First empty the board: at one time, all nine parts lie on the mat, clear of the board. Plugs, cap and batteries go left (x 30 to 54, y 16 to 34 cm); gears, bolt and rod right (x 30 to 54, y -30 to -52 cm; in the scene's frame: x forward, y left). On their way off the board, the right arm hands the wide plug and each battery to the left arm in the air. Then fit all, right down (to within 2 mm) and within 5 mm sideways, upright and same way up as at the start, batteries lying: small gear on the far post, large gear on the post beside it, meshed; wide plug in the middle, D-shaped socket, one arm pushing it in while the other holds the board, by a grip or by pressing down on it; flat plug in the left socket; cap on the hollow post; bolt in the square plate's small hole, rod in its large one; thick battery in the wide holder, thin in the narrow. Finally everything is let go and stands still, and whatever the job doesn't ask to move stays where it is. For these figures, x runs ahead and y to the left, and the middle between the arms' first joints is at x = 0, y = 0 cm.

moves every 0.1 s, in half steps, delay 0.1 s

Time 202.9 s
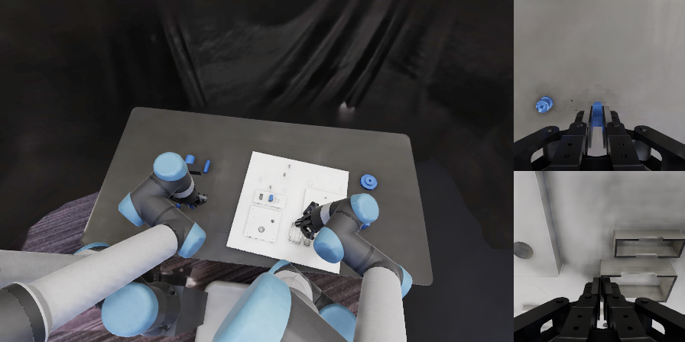C564 R541731313457590510477500403003 L449728328500600500600500491009

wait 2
R500498500500500500514
R500498500500500500514
R500498500500500500514
hold
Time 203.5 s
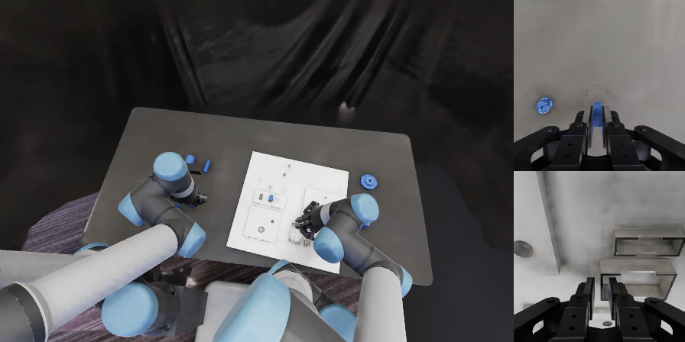C564 R541730313457590510477500403015 L449727329500600500600500491009

R502482500
R502466500
R502456500500500498515
R502460500500500498515
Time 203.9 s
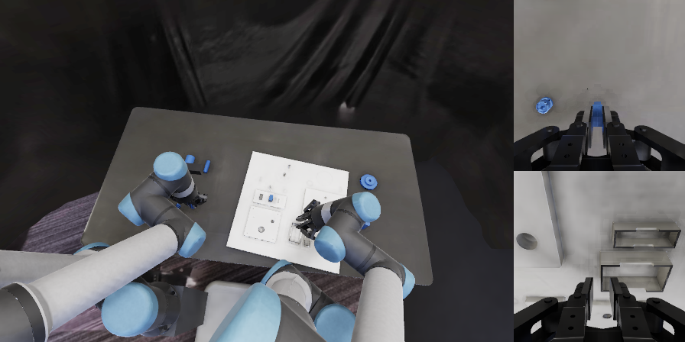C564 R541727313457590510477500403017 L449727329500600500600500491009

R502476500500500500513
R502490500
hold
hold
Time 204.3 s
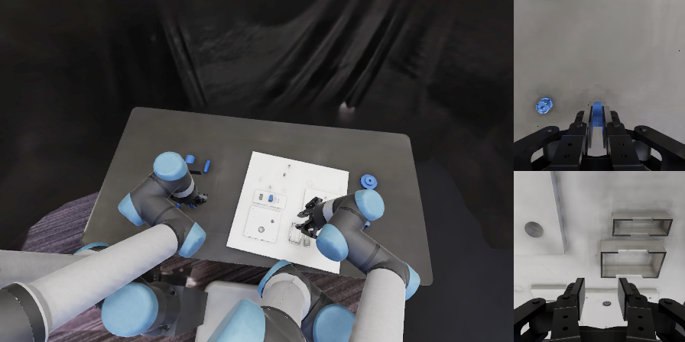C564 R541723313457590510477500403031 L449727329500600500600500491009

hold
R526500511502494492500
R594500541503480476500
R683506577504462458500
R755516603503450445500
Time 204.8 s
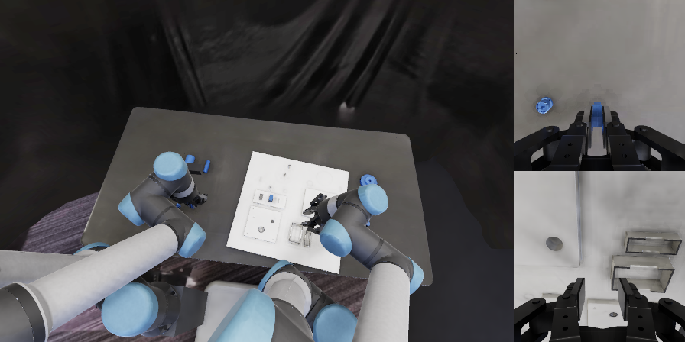C564 R551723318464593509484503401031 L449727329500600500600500491009

R779526606499446443500
R753532591494452448500
R676526557493468464500
R583516524495486483500
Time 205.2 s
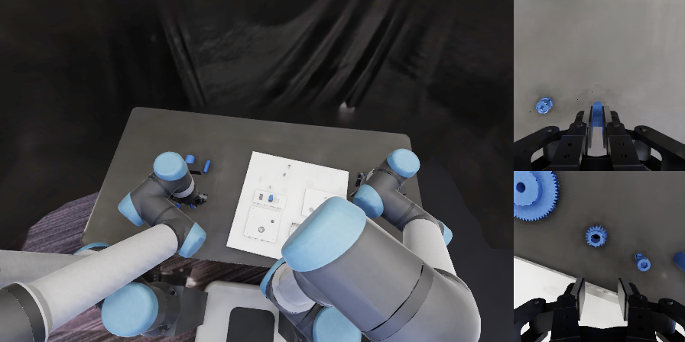C564 R597727335495600501516502401031 L449727329500600500600500491009

R522504504
hold
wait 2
L524496511500502500491
L587486533500506500491
